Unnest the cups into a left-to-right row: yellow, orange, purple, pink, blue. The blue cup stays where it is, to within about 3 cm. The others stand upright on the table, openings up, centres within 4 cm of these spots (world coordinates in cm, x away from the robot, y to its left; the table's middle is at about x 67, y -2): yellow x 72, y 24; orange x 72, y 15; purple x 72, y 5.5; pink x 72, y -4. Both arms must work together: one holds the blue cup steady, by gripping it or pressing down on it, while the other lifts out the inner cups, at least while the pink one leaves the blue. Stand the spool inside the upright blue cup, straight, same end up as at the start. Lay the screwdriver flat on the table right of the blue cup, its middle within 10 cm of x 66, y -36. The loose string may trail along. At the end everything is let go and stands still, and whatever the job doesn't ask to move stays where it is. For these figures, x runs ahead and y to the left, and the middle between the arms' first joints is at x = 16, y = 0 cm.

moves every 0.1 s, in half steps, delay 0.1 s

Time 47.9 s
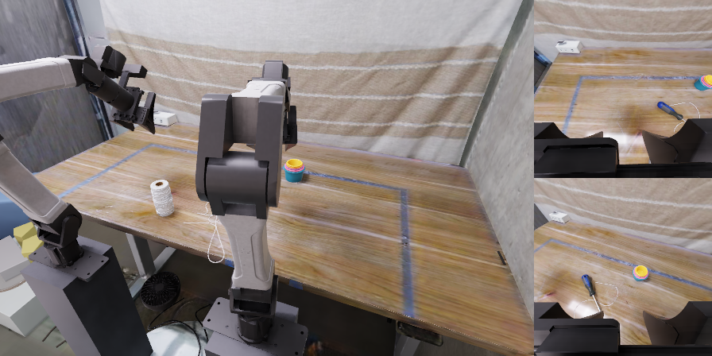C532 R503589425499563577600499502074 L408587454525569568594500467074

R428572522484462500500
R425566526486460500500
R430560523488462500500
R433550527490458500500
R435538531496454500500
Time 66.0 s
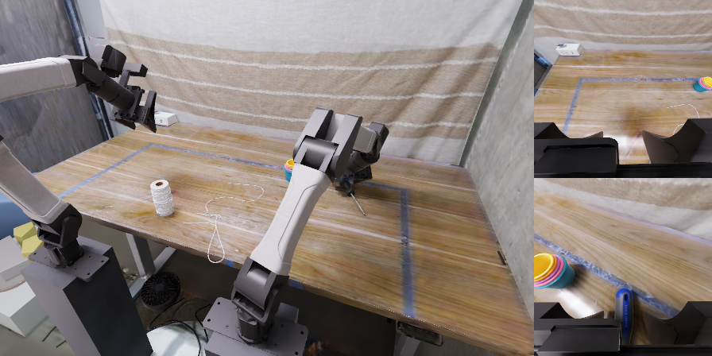C532 R566635452487569571599503516073 L410585456527566571594499465074

R506414488510500492500 L558538493496518496500
R502386488512500490500 L570544497498520494500
R498368486514498488500 L588550498498526492500
R500386494514498488500 L562552493492520496500
R492412498520494492500 L562554491492520496500
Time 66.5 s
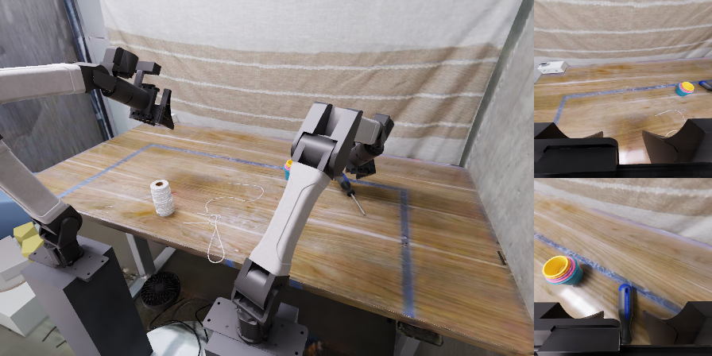C532 R567625448487569571599502515073 L424585458540557571588498452074

R478436498522488498500 L572550494496522494500
R466448495524484501500 L588552494498528494500
R472452497520488502500 L564556489492522498500
R464454499522486502500 L562558489492522498500
R458456501526482503500 L570552493498524496500
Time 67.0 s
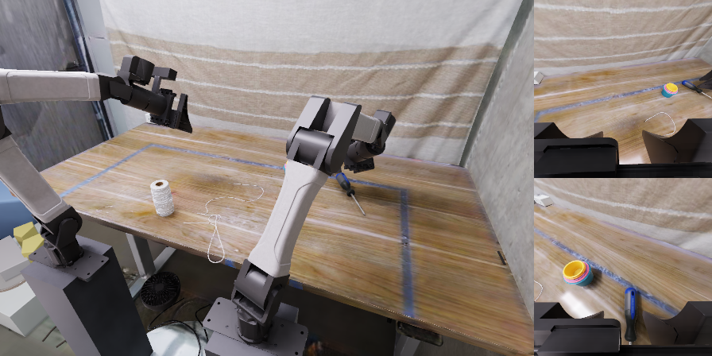C532 R563621447482562577598502521073 L438587459552552568581495441074

R446460499528480505500 L586554494500530496500
R458460499522484504500 L562558487494524502500
R454464499522484506500 L562560487494524502500
R452462501526482505500 L570554493498526498500
R440464499528480507500 L584556492500530498500
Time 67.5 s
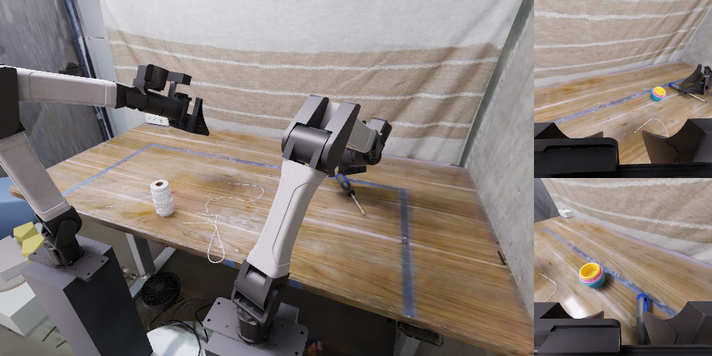C532 R556622447472550582595503530073 L452590460564544563572494431074

R450464499522484508500 L562556489496524502500
R452464499520484510500 L564550489498524500500
R452464503524482509500 L574536496504526496500
R448466503526480509500 L588538496506532494500
R456466501518484510500 L568536495502526498500
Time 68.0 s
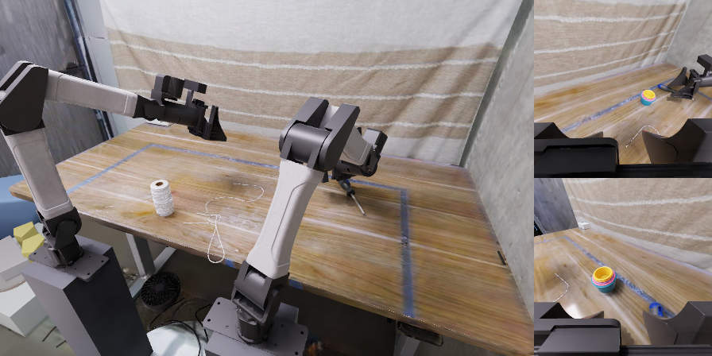C532 R549622448462536585592502540073 L466596461575539554561494421074

R452472503516484510500 L570526495504526498500
R452476511518484510500 L580516500508528494500
R446488511516482512500 L594516502510530490500
R450494507508486512500 L570524497504524496500
R448512515506484514500 L568530495504526496500
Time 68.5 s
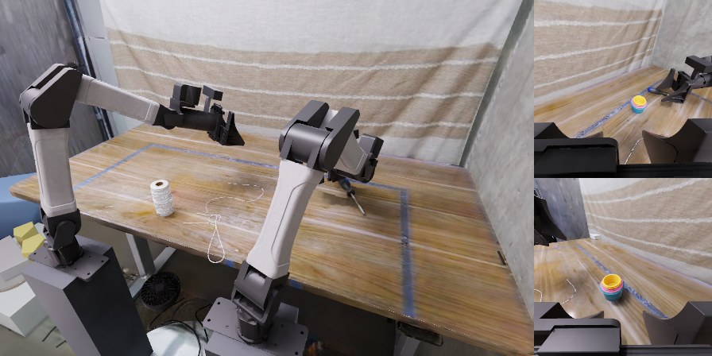C532 R543620449454523586588499548073 L481599462584532544548495412074

R448528523506484516500 L578524498508530494500
R449538525504484518500 L584522498510532492500
R439554529502480522500 L576528492510538492500
R439556537507476524500 L566530491510542490500
R449542525500482522500 L572536494508532494500
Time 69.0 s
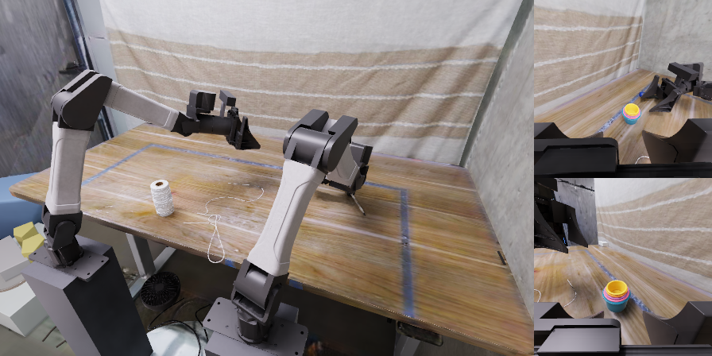C532 R537624455445511583583494556073 L495601463592524531533498406074

R464522511490488520500 L580546496502522498500
R484490508496494510500 L580550498500512502500
R494478512 L564542495500508502500
R496478514 L552542499
R496480514 L542542507
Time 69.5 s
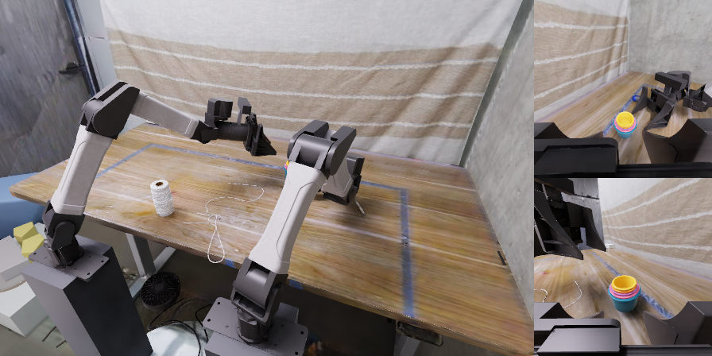C532 R532631456440508579580504560073 L508607463596520521521500402074

R496480514 L538544511
R496480514 L532546509
R496480514 L528542505
R496480514 L524536505
R496480514 L524534505
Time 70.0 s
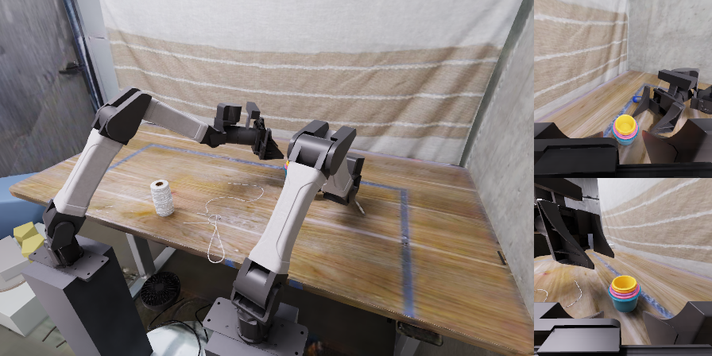C532 R532631456440508579580505560073 L514611464596520521521500402074

R496482514 L522534504
R496486510 L522536504
R498492506 L522538502
R500496502 L516536502
R500496502 L512532500
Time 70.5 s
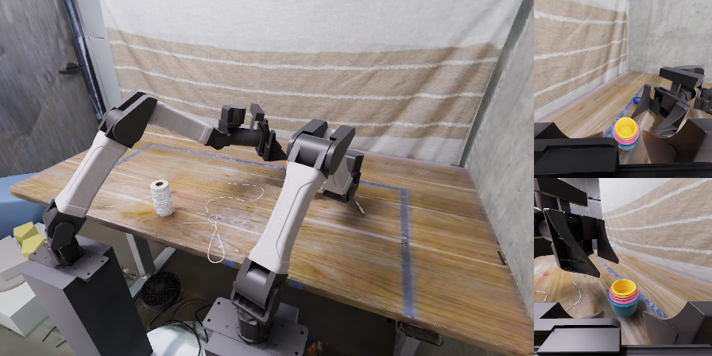C532 R531629457439508579579503561073 L517612465596520521521501402074

R500496502 L508528500
R500496502 L508526500
R500496502 L508528500
R500496502 L508528500
R500496502 L508528500
L508528500
L508530500
L504526498
L504520498
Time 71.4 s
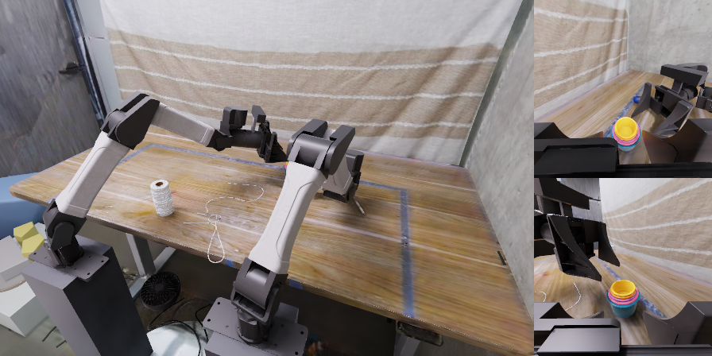C532 R532629457439507579579503561073 L518614465596520521521501402074

L504516498
L504516498
L504516498
L504516498
L504516498
L502512500
L500506500
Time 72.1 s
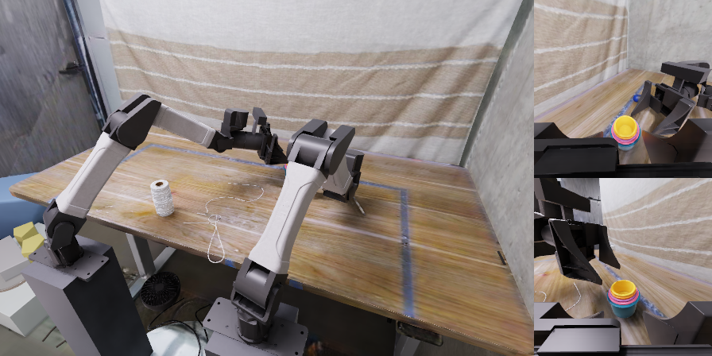C532 R531629457439507579579503561073 L518616465596521521521500402074

hold
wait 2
R494506508500498500500 L506504502
R488512514500496500500 L512510502
R481522524498492500500 L520520502
R475538525496490502500 L524526499
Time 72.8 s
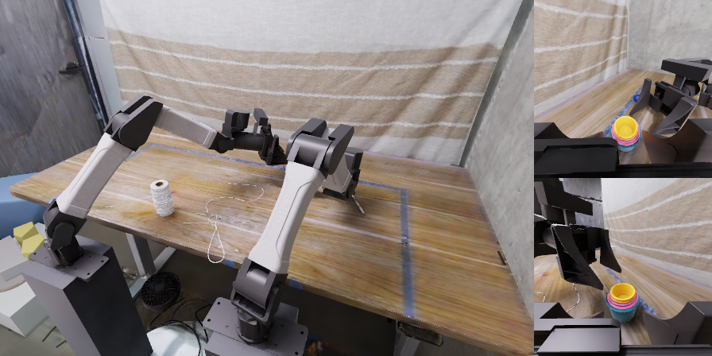C532 R531627459438507578578500562073 L520616466596521521521500402074

R480544514494492504500 L518522500
R482546510494494504500 L516518500
R486540510494494502500 L514512504
R488534514496494502500 L514510504
R488532510496494502500 L512512502
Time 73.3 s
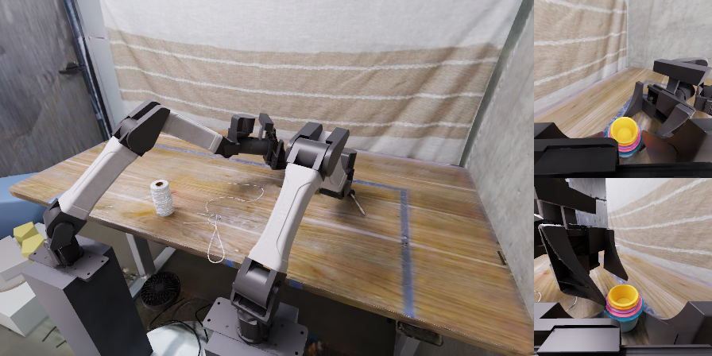C532 R527631464434507575575502566073 L523620466596521521521501402074

R492530504 L512514500
R496528498 L512514500
R498526496 L514516500
R498526496 L514516500
R500526496 L510514500
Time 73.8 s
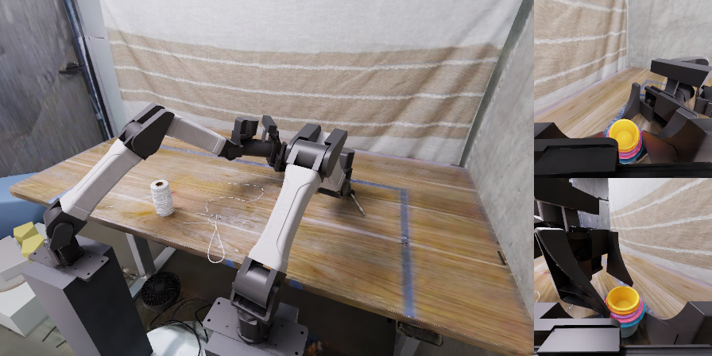C532 R526631465432506573573501568073 L526622466596521521521501402074

R500526496 L504512500
R500526496 L500508500
R498526496 L500506498
R498526496 L500506498
R500522496 L500508498
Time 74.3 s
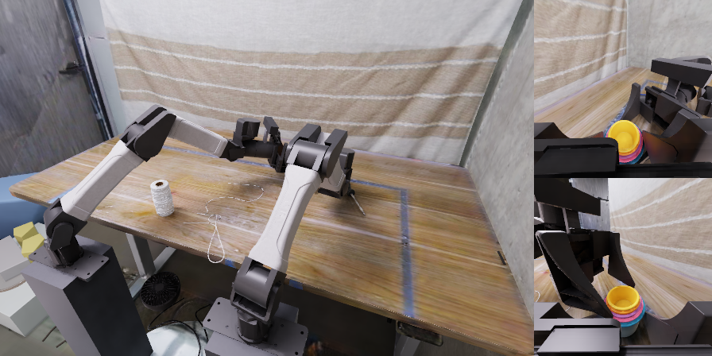C532 R526632465432507573573502568073 L527623466596521521521501402074

R500518496 L500508498
R500516498 L500508498
R500516498 L500508498
R500516498 L500506498
R500516498 L500506498
R500516498
R500514498
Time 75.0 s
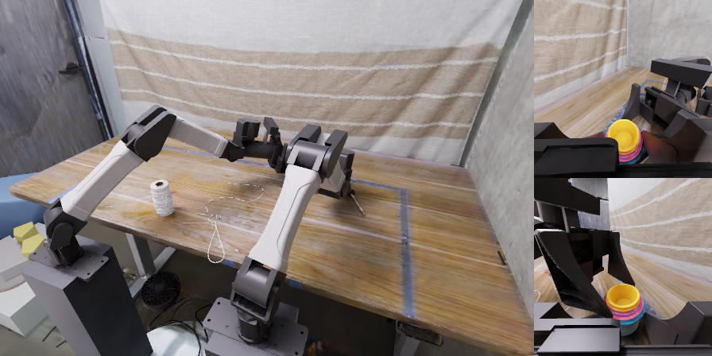C532 R526633465432507573573503568073 L527624466596521521521500402074

R500510498
R500504498
hold
hold
R500502498500502500495 L500500500500500500495
R500502498500500500495 L500500500500500500495
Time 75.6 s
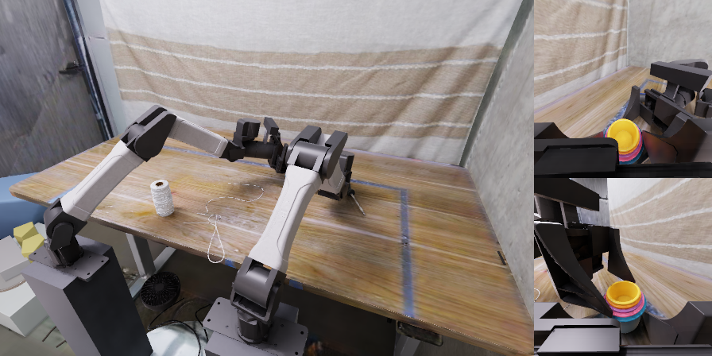C532 R526634465432507573573503568072 L527624466595521521521500402072

R500502498500500500490 L500500500500500500490
R500502498500502500490 L500500500500500500490
R500502498500502500490 L500500500500500500490
R500502498500500500490 L500500500500500500490
R500502498500500500495 L500502500500500500495
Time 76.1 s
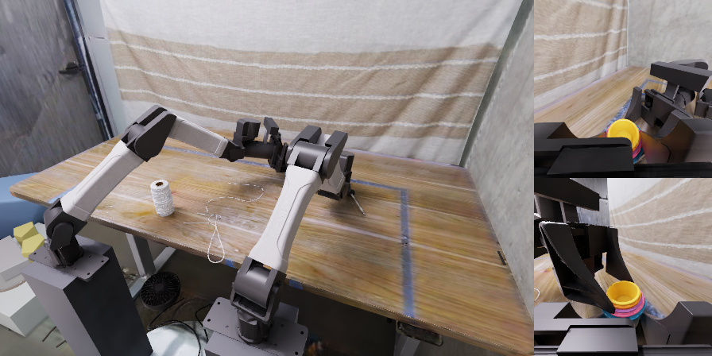C532 R526634465432507573573503568059 L527624466595521521521500402061

R500502498500500500490 L500500500500500500490
R500502498500502500495 L500502500500500500495
R500502498500502500495 L500500500500500500495
R500502498500502500495 L500500500500500500495
R500502498500502500505 L500500500500500500505
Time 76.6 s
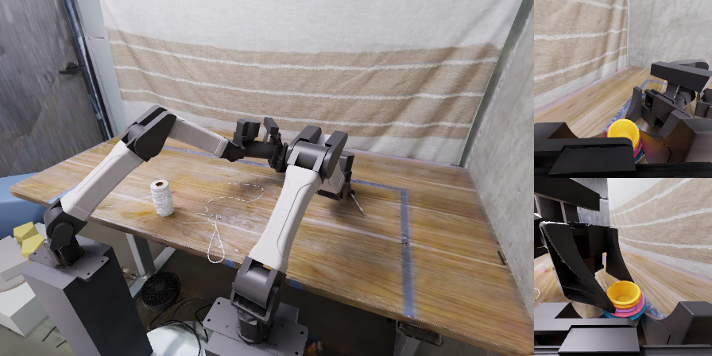C532 R525634465432507573573503568059 L527624466595521521521500402060

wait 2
L500482500502500498500
L500464500502500496500
R500504498 L498438500504500492500
R500504498 L498410500506500490500
L496380496508500486500
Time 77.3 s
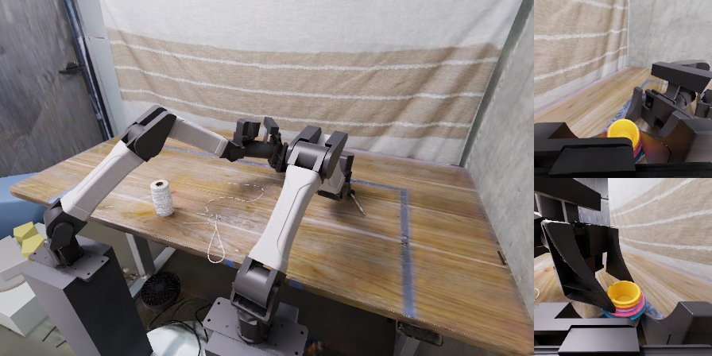C532 R526634465432507573573502568059 L527624466595521521522500402060

L492348496508500482500
L494352496510500482500
R500504498 L480362508510492482500
R498502498 L464382519508484486500
L439420529506472490500
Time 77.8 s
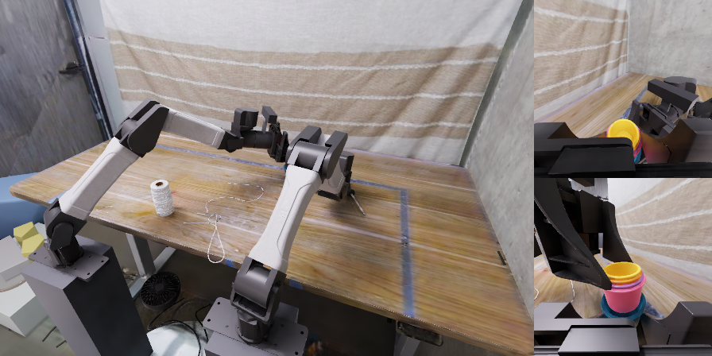C532 R526634465432507573574502568059 L527612466596518522523499403060

L419450536502462494500
L423464536500466496500
L415472544500462498500
L407468550502458498500
L417458544504462496500
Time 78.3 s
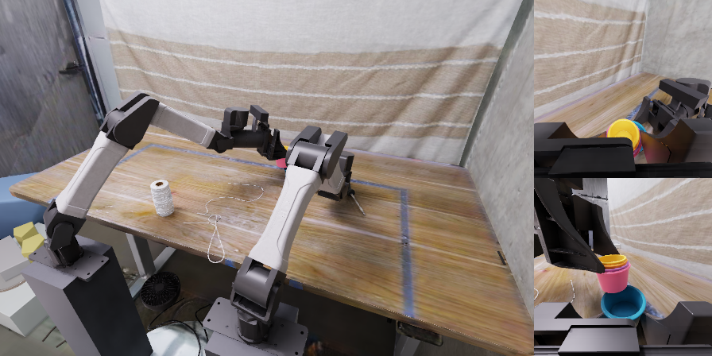C532 R526634465433507573574502568059 L516613469590520539540499408060

L423454542504458494500
L425460540504454496500
L425478536502460496500
L427488534502468496500
L441498527502480498500
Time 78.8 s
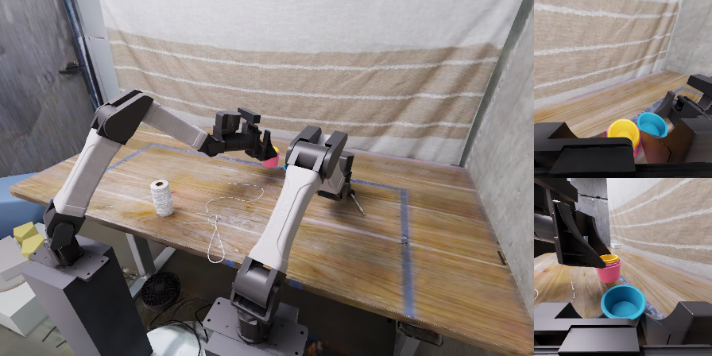C532 R526634465433507574574503567059 L505616475578522558560500420060

L450498523502486498500
L462494519504492496500
L470494511502494496500
L474504507
L476510505
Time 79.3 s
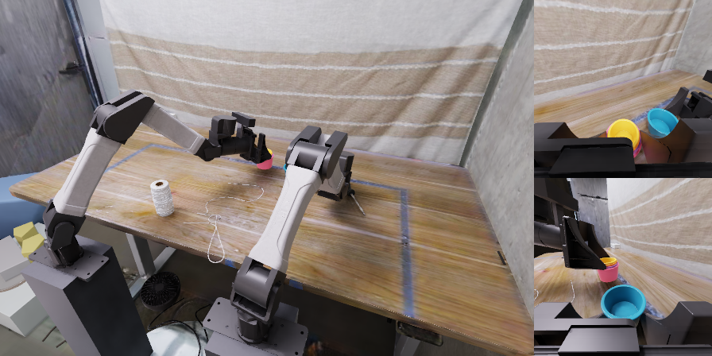C532 R526634465433507574574503567059 L500619478575521563565500424060

L478516504
L476524505498498502500
L476530505
L476536505496498504500
L476536507496498504500
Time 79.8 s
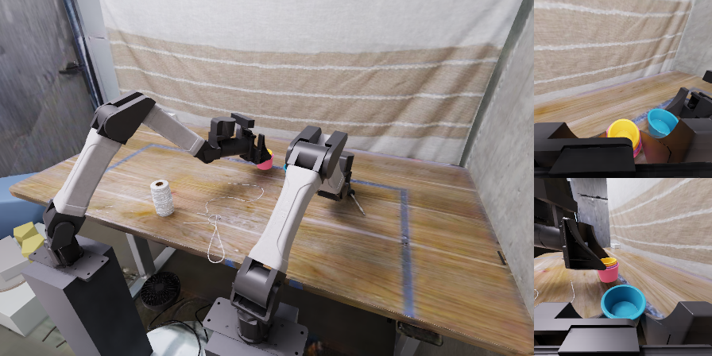C532 R526634465433507574574503567059 L500620478575519564565500424060

L478530504
L478522504
L478514504
L478512504
L478512504
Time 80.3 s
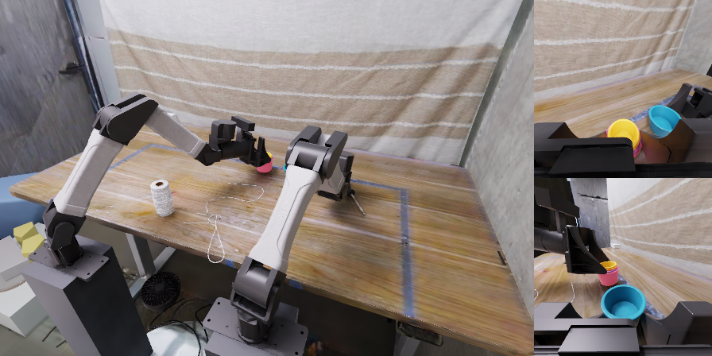C532 R526634465433507574574503567059 L500622478574521564565500424060

L478512504
L478512504
L482508504
L490500502
L498492498
L502492496
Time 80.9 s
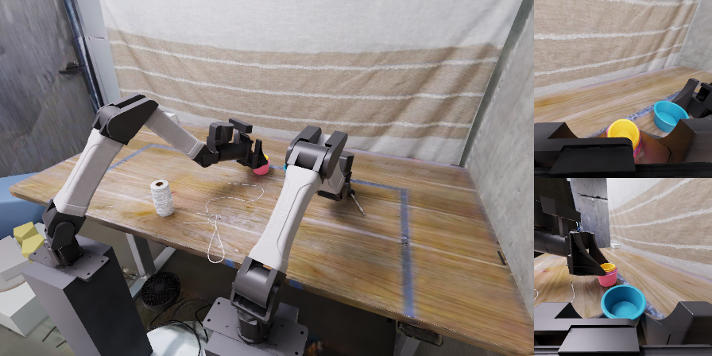C532 R526634465433507574574503567059 L497625479573523565566500425060

L502492496
L502490498
L502490496
L502490496
L502490496
L502490496
L502490498
L502490498
L502490498
L502490496
L502490498
L502490498
L502490498
L502490498
L502490498
R500502498500498500516 L502492498502500500514
R500502498500498500516 L502492498502500500514
R500500498500498500510 L502492498502500500510
R502494502 L502492498
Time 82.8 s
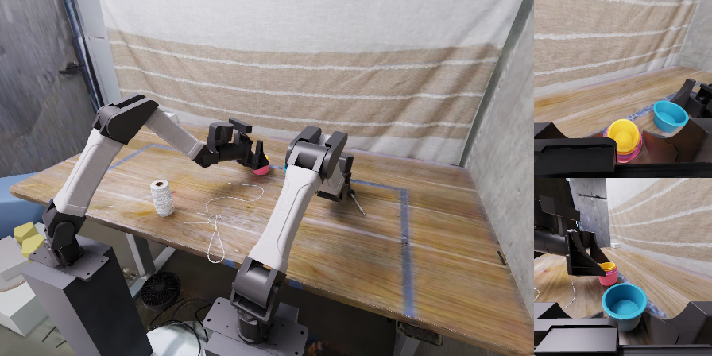C532 R525635464433507574574504567075 L497625479573522564566499425075

R502494502 L502492498
R502492504 L502492498
R502494504 L502492498
R502492504 L502492498
R502492504 L500492500
R502492504 L500492500
R502494504 L500492500
R502494504 L500492500
R502492504 L498492502
R502492504 L498492502
R502494504 L500492502
R502494504 L500492500
R502494504 L500492500
R502492504 L500492502
R502492504 L498492502
R502492504 L498492502
R502492504 L500492500
R502492504 L500492500
R502492504 L500492502
R502492504 L498492502
R502492504 L498492502
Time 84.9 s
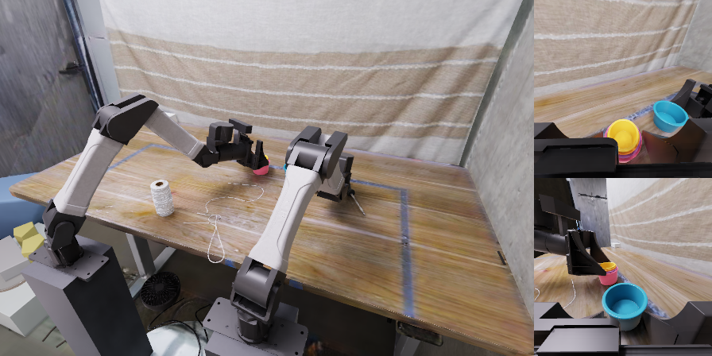C532 R525636464433508573574504567074 L497625479573522564566499425075

R502494502 L500492500
R502494502 L500492500
R502496502 L500492500
R502496502 L498492502
R502496502 L498492502
R502496502 L500492502
R502496502 L500494500
R502496502 L500494500
R502496502 L498490502
R502496502 L498486502
L500484502
L500488500
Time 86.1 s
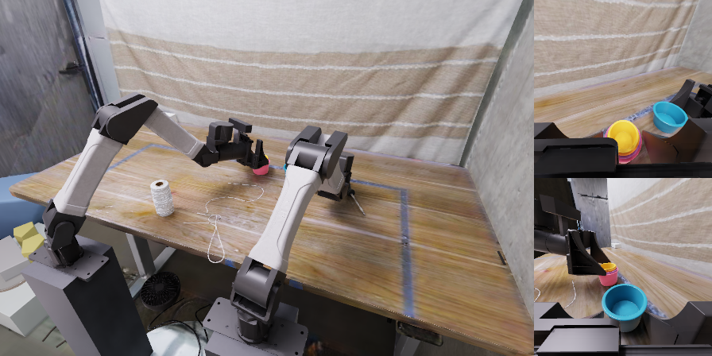C532 R525635465432507573573504568074 L497624479573522564566499425075

L500492500
L500496502
L498500502
L498504502
L500506500
L500506500
L498506500
L498506502
L500506500
L500504500
L500504500
L498504502
L498504502
L500504502
L500504500
L500504500
L500504502
L498504502
L500504502
L500504500
L500504500
L500506500
L498504502
L498504502
L500504500
L500504500
L498504502
L498504502
L500506500
L500508500
L498510500498500502500
L498510500
L498510500
L498510500
L498510498
L500510498
L500510498
L498510498
L500508498
L500510498
L500508500
L498508500
L498508500
L500508498
L500508498
L500508500
L500508500
L500508498
L500508498
L500508500
L500508500
L500508500
L500508500
L500508500
L500506500
L500506500
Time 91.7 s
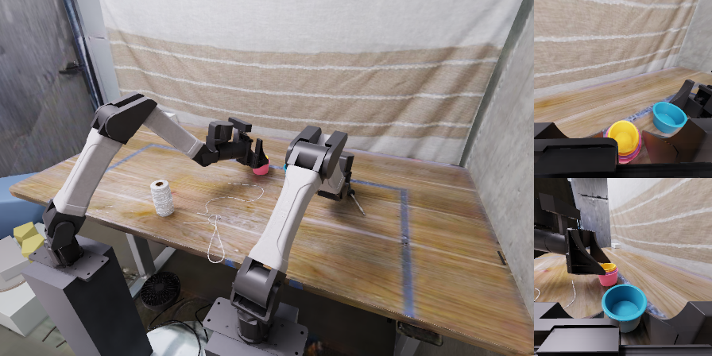C532 R525635465432507573573503568074 L497624479573522564566500425075

L500506500
L500504500
L500504500498500502495
L502504498498500502495
L502502500500500500490
L502496502502500498490
L502498502502500498490
L502498502502500498490
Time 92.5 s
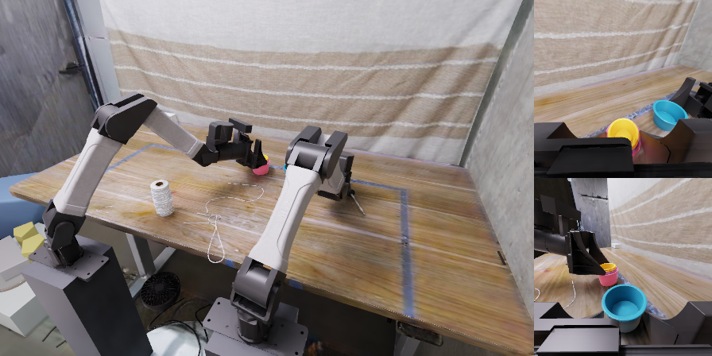C532 R525635465432507573573503568074 L497625479573524564566500425061

L502498502502500498495
L502498502502500498490
L502498502500500498495
L502502500500500500495
L502502500500500500495
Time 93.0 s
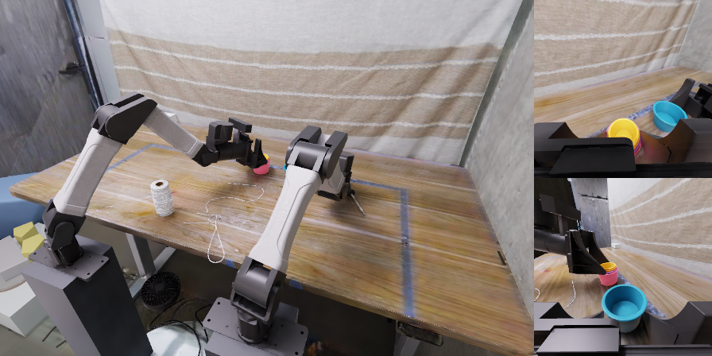C532 R525635465432507573573503568074 L497625479573523564566500425060

L502502500500500500505
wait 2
L500500502
L500498502
L502498502500500498514
L502498502502500498514
L502498502500500500510
hold
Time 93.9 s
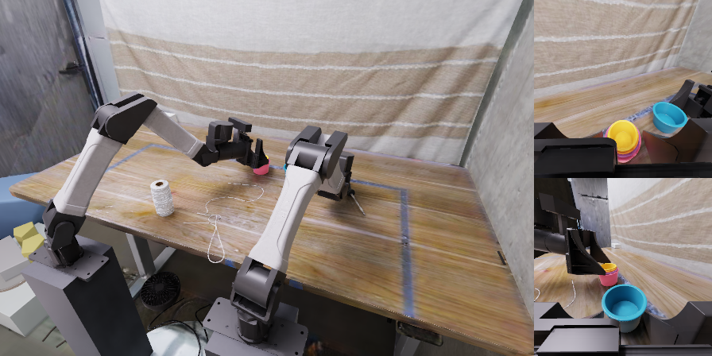C532 R525635465432507573573503568074 L497624479573522564566500425075

hold
hold
hold
hold
hold
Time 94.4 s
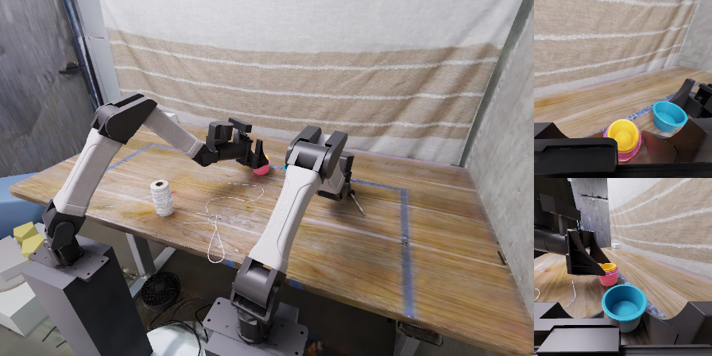C532 R525635465432507573573503568074 L497625479573523564566500425075

L502496502
L502496502
L502496502
L502496502
L502496502
L502496502
L504496502
L504496502
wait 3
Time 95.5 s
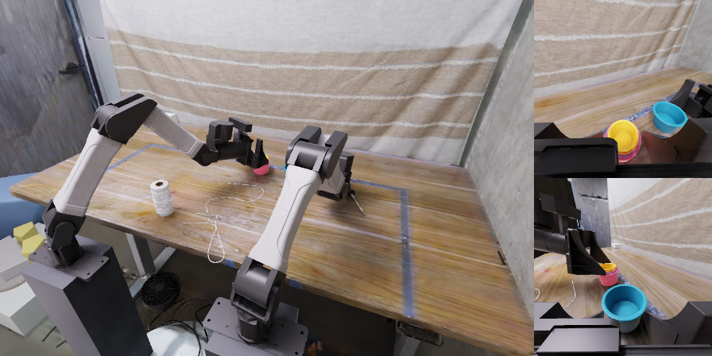C532 R525635465432507573573503568074 L497624479573523564566500425075

hold
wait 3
L500504498500500500495
L498504500500500500495
L498504500500500500490
L498504500500500500490
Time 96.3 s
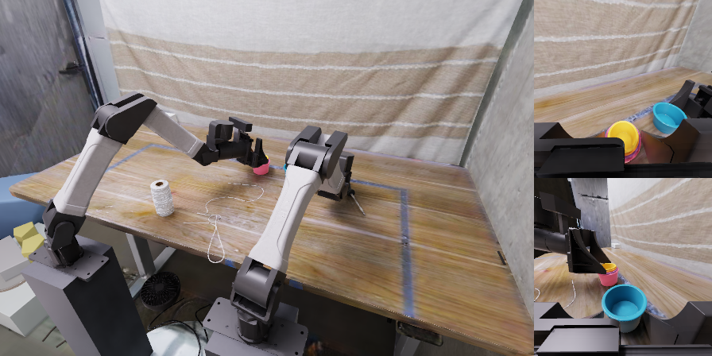C532 R525635465432507573573503568074 L497624479573522564566500425066

L500504498500500500490
L498506498500500500490
L498506498500500500495
L498508498500500500490
L498508498500500500495
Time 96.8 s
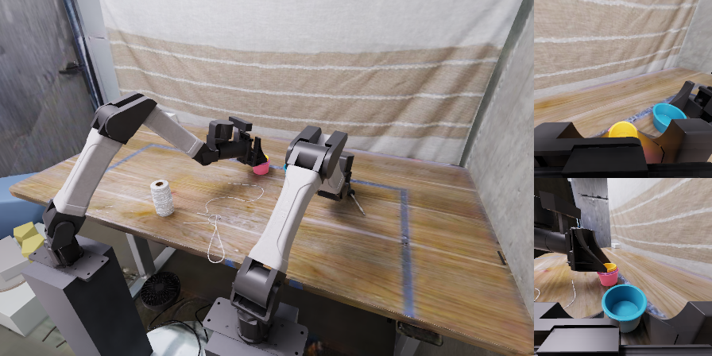C532 R525635465432507573573503568074 L497623479573522564566499425052

L498508498500500500495
L498508496500500502495
L498508498500500502505
L496510498
L496510498
L496510498
L496510498
L496510498
L498510498
L498510498
L496510498
L496510498
L496510498
L496510498
L496510498
L498510496
L498510496
L496510498
L496510498
L496510498
L498510496
L498510496
L496510498
L496510498
L498510498
L498510498
L496510498
L496510498
L498510496498500502524
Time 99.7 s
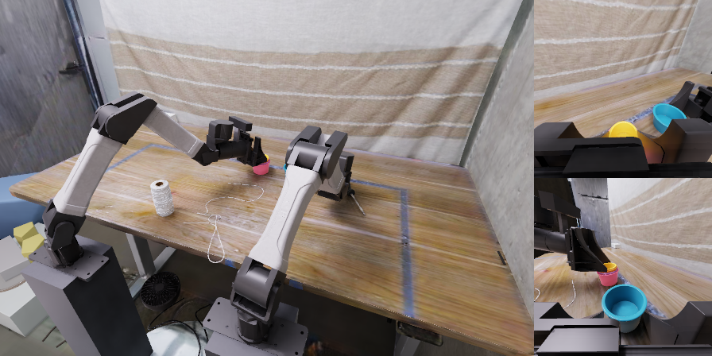C532 R525635465432507573573503568074 L497623479573521565566500425051

L498510496498500502524
L498510496498500502515
L496510498
L496510498
L496510498
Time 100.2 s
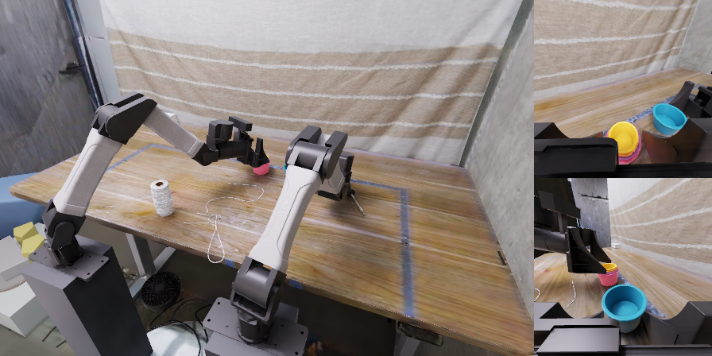C532 R525635465432507573573503568074 L497623479573521564566500425074

L498510498
L498508496
L498508498
L498508498
L498506498
L498506498
L498506498
L498508498
L498508498
L498506500
L498504500
L498504500
L498504498
L500504498
L500504498
L498504500
L498504500
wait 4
L500502500498500500495
L500502500498500500495
L500502500498500500490
L500502500500500500490
L500502500500500500490
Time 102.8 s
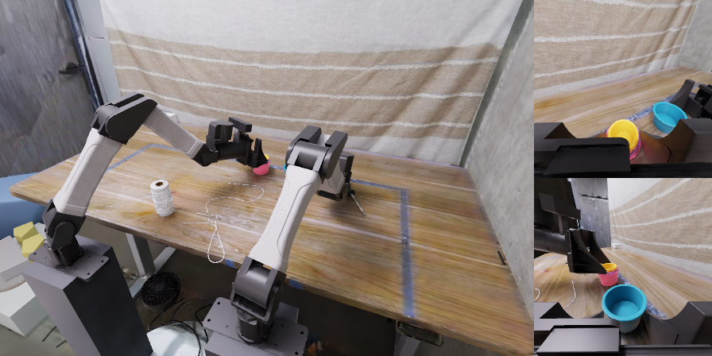C532 R525635465432507573573503568074 L497624479573522564566500425061

L502502498500500500490
L502502498498500500495
L500500500498500500490
L500500500500500500495
L500500500500500500495
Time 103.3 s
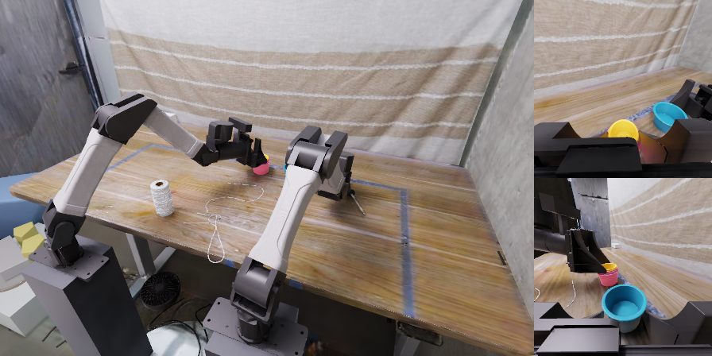C532 R525635465432507573573503568074 L497624479573522565566500425056

L500502500500500500495
L500500500498500500505
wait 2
R510486494502500498500 L502482498502500498500
R520474490504500496500 L502464498504500496500
R530454479508500494500 L500436500506500492500
R543428473514500492500 L498408500508500490500
R549418465506510488500 L496380496510500488500
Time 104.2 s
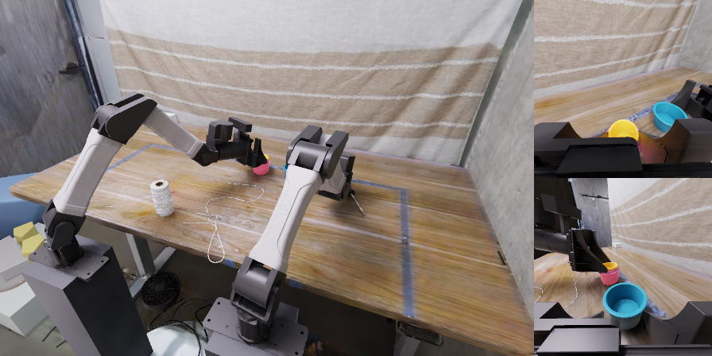C532 R527634463432507573573503568074 L497624479573523564566500425056

R543422459494518486500 L496352494514500484500
R525444471498514484500 L500360498516500482500
R527450475498520478500 L474386513514494484500
R531460463486528480500 L449420527510490490500
R533456455482532480500 L427450536506484494500
